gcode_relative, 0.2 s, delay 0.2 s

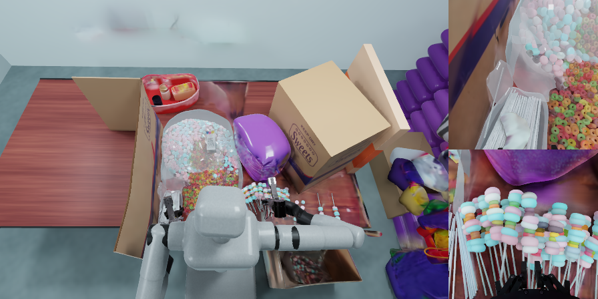R 281 -272 97, 44 3 -90, 9 -100 1, 11. L 211 276 107, 67 22 -71, 30 -95 0, 70. Camera -140 4 1467, 48 -1 -87, 1 -100 2

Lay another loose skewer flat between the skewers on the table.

T1 G91 G1 X0.1 Y-0.6 Z-3.0 A0.0 B0.0 C0.0 S11.8
T2 G91 G1 X0.0 Y0.0 Z0.0 A0.0 B0.0 C0.0 S70.4
